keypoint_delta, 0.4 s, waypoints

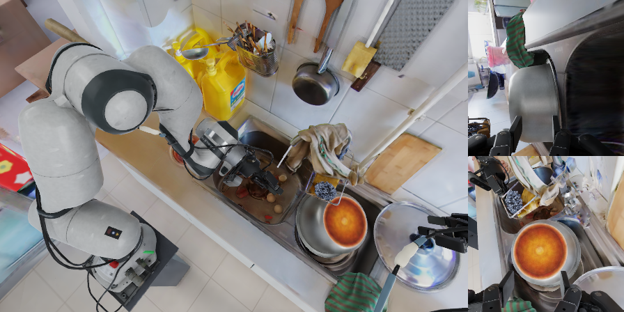R 509 685 140, -53 77 36, 80 31 51, 59. L 153 867 297, 74 41 -53, -28 91 31, 40. Camera 958, 0 89 45, 100 0 0

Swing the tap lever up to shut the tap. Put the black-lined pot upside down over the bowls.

R500500500496499498504501502 L498497500500498498498507500
